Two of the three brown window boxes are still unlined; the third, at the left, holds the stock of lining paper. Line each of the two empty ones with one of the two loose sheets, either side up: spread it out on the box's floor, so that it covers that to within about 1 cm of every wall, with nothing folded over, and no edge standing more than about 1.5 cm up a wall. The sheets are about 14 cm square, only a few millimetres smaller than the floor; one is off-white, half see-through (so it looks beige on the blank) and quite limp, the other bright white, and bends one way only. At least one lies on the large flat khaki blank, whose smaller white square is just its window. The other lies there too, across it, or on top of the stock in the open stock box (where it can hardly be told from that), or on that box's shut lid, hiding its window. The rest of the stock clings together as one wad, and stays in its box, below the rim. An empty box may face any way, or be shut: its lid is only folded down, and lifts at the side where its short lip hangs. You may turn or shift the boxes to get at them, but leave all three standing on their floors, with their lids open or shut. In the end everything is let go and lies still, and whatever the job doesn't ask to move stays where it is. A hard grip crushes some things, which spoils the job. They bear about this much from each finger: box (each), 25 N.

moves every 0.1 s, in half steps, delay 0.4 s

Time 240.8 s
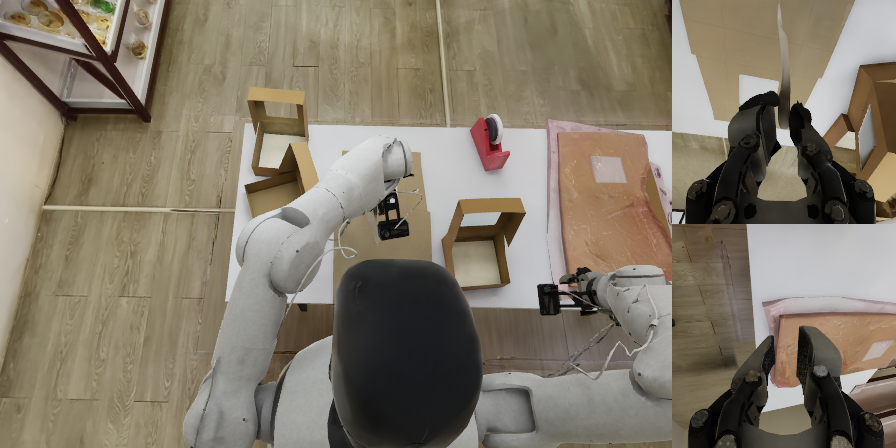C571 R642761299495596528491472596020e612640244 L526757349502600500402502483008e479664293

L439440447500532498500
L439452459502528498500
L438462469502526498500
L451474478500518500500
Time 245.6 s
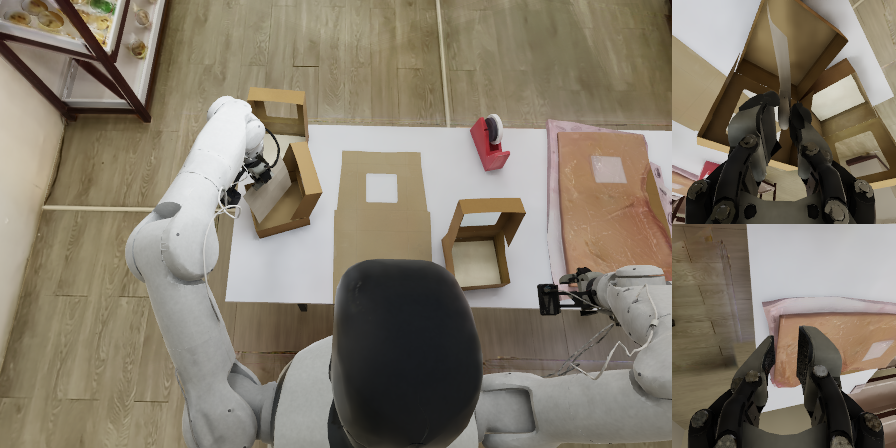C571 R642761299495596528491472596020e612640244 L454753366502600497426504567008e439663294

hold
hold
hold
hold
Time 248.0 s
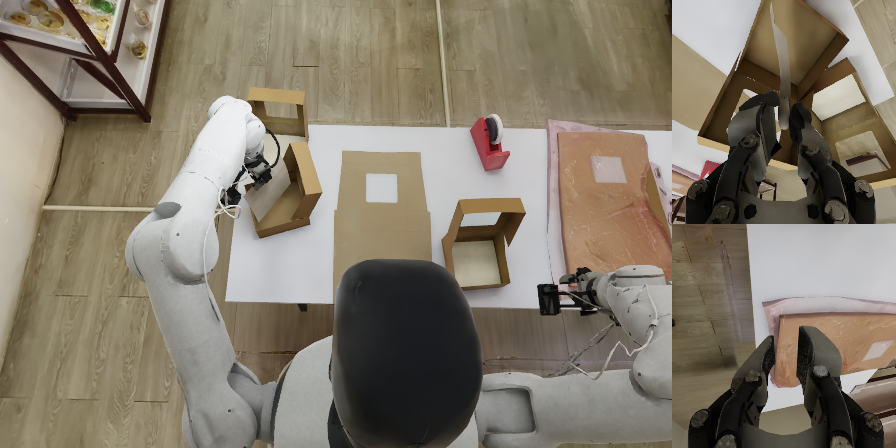C571 R642761299495596528491472596020e612640244 L454753366503600497426504567008e440663294

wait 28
L507528495500504498500
L517556490498508496500
L514556484496508497500
L507540479496518499500
L507530473498530500500
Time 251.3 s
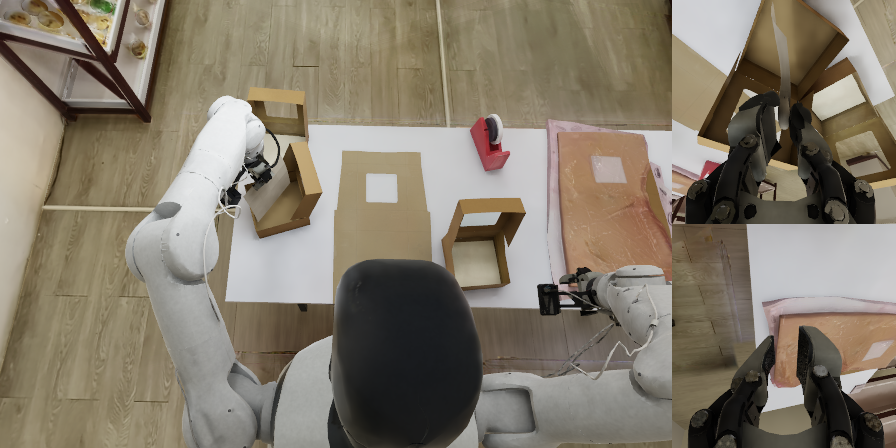C571 R642761299495596528491472596020e612640244 L455753366503600498426504567008e440664295

L508530467498536500500
L506526465498538500500
L506522467498538498500
L506522465498538498500
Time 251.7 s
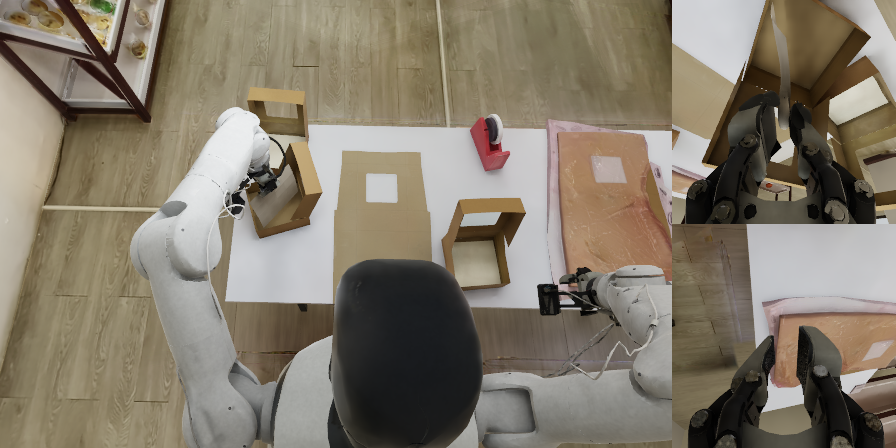C571 R642761299495596528491472596020e612640244 L458762364504600496435506575008e440666296

L505522473498528500500
L508520481500520500500
L505522491502512500500
L501526494
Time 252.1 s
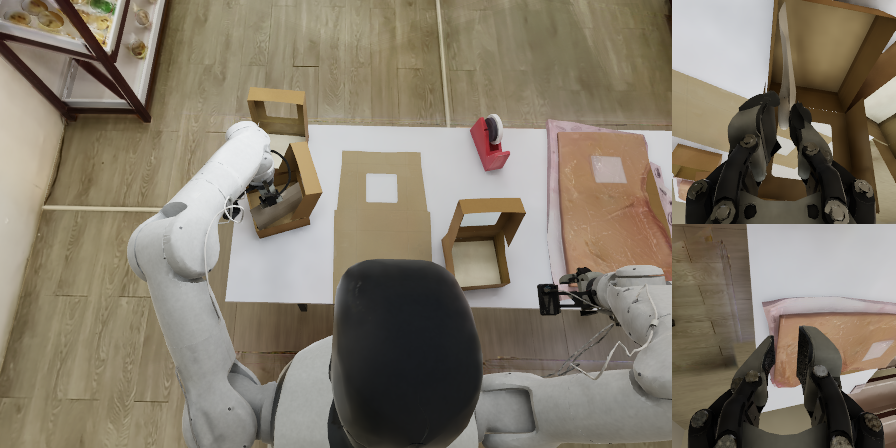C571 R642761299495596528491472596020e612640244 L459768357503600494459507591008e439665295

L500522498
L500518500
L498508502
hold
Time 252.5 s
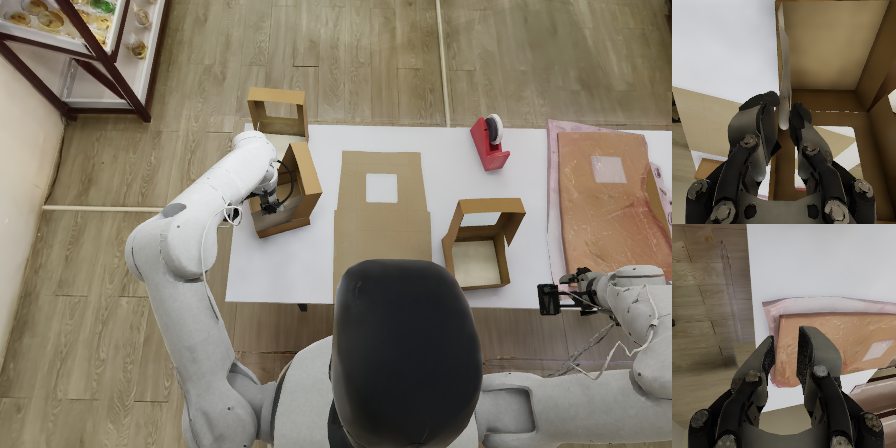C571 R642761299495596528491472596020e612640244 L460772355502600494471506595008e438666295

L496504513504498501500
L493508523506498501500
L491510527506500501500
L490510530506500503500
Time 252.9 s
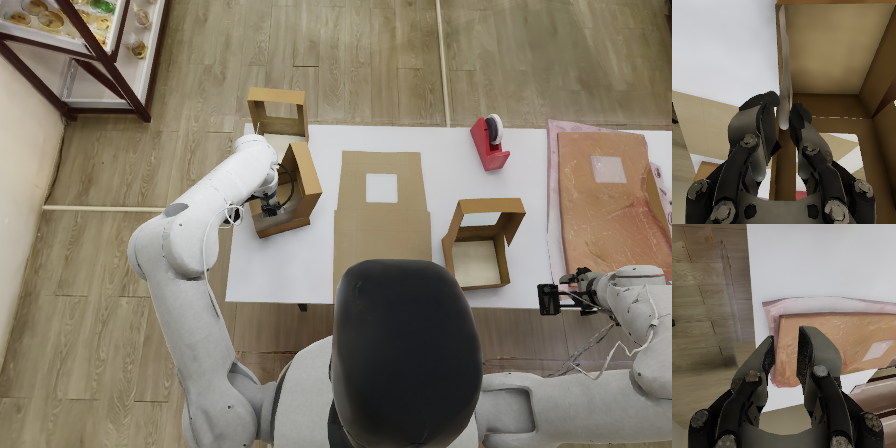C571 R642761299495596528491472596020e612640244 L460775354502600493471507595008e438668296

L492510529506500503500e523506509
L492510529508500501500e525504509
L484510530506500503500
L484510530507500505500
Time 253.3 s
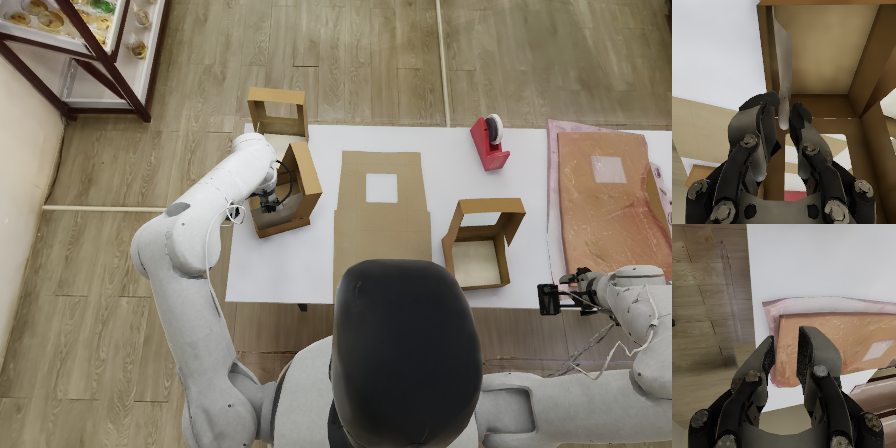C571 R642761299495596528491472596020e612640244 L459776359501600497470503595008e439669297

L488510532508500503500
L488510532510500503500
L484512534510498503500e527508509
L486514536510500503500e535508510
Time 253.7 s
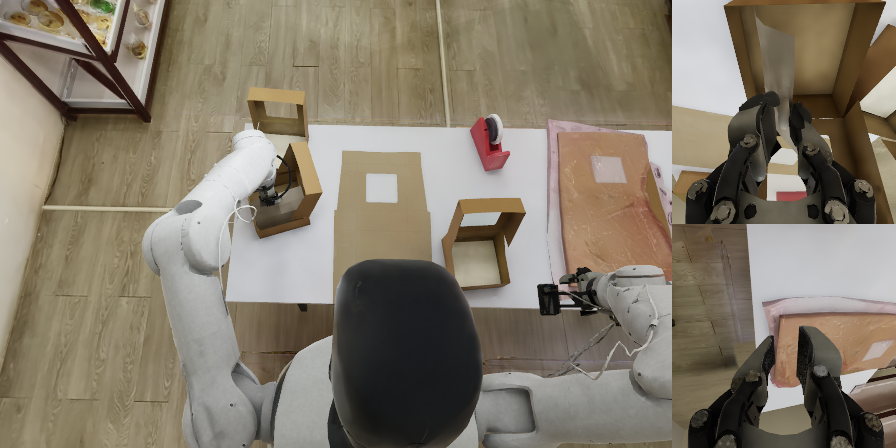C571 R642761299495596528491472596020e612640244 L457778365500600503470497595008e443671299

L480516537515500504500
L480522537516498502500
L484530530516498498500
L485536528516500498500e525518509
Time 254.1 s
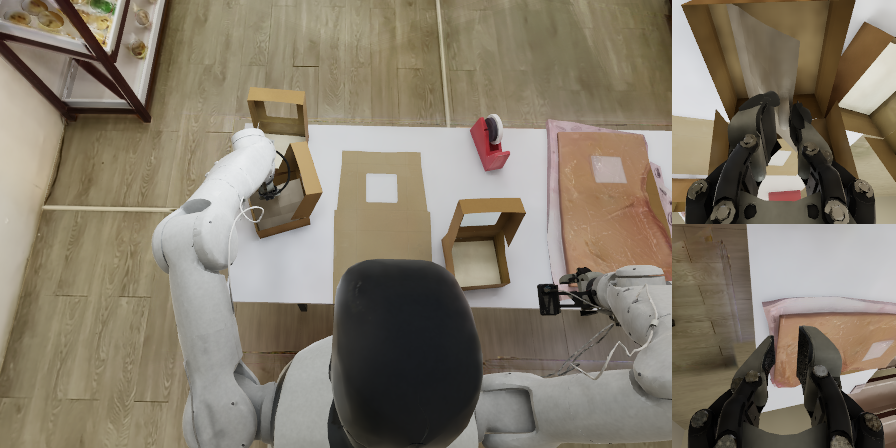C571 R642761299495596528491472596020e612640244 L456780372499600510470491595008e445673300

L488548516514500500500e539518509
L487554508515500508500
L490560497513498506500
L497562494511500505500
